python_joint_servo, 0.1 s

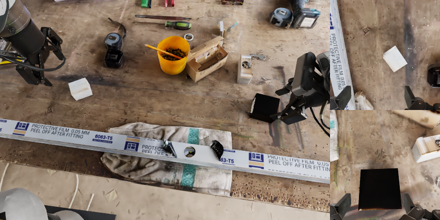R joints 103 -32 -116 -151 4 164 -95, 443 -268 55, 12 48 -87, 96 -27 -2, 89. L joints 32 -10 -19 -146 -11 135 -62, 423 387 181, -1 -8 -100, 99 -12 0, 89. Camera 77 7 698, 44 9 -89, 12 -99 -5
right.servo_j([1.796, -0.551, -2.020, -2.638, 0.072, 2.867, -1.659])
right.gripper.move(0.089)
left.servo_j([0.556, -0.168, -0.330, -2.556, -0.195, 2.355, -1.090])
left.gripper.move(0.089)

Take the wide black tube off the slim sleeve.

right.servo_j([1.806, -0.571, -2.033, -2.628, 0.058, 2.882, -1.675])
left.servo_j([0.579, -0.034, -0.318, -2.511, -0.300, 2.426, -1.206])
